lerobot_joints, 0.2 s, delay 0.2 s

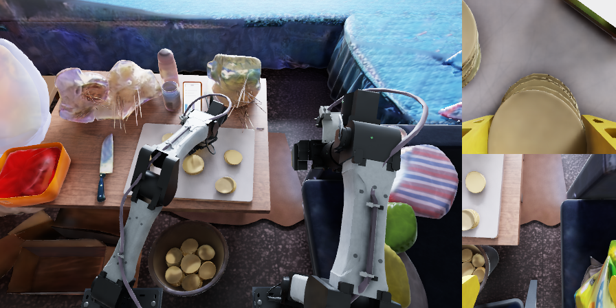R joints -13 77 97 -84 -5 -11, 272 -276 326, 45 -2 -89, -1 -100 2, 94. L joints -25 150 131 -56 -26 -60, 535 59 29, 39 31 -87, 62 -79 0, 60. Camera -85 -40 880, 56 -3 -83, -1 -100 3
{"right_j1.pos": -12.8, "right_j2.pos": 76.6, "right_j3.pos": 97.2, "right_j4.pos": -84.0, "right_j5.pos": -4.6, "right_j6.pos": -11.1, "right_grip.pos": 100, "left_j1.pos": -25.2, "left_j2.pos": 150.3, "left_j3.pos": 130.6, "left_j4.pos": -55.8, "left_j5.pos": -26.1, "left_j6.pos": -59.8, "left_grip.pos": 64}

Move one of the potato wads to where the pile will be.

{"right_j1.pos": -12.8, "right_j2.pos": 76.6, "right_j3.pos": 97.2, "right_j4.pos": -84.0, "right_j5.pos": -4.6, "right_j6.pos": -11.1, "right_grip.pos": 100, "left_j1.pos": -26.7, "left_j2.pos": 139.8, "left_j3.pos": 122.3, "left_j4.pos": -56.7, "left_j5.pos": -25.8, "left_j6.pos": -59.5, "left_grip.pos": 52}
